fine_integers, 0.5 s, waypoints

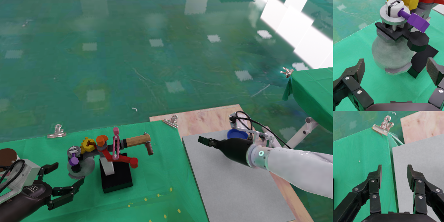R 587 -323 130, 69 21 -69, -10 -92 -38, 42. L 528 134 159, 65 -55 -52, -63 -77 2, 96. Camera 220 -48 763, 63 -19 -75, -20 -98 7
58713,-32269,13018,-26027,3304,-10210,4207,52808,13417,15872,23334,-8196,12959,9565

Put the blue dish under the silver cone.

53241,-45923,7985,-28219,27,-13332,4192,52781,13526,15855,23349,-8153,12955,9620
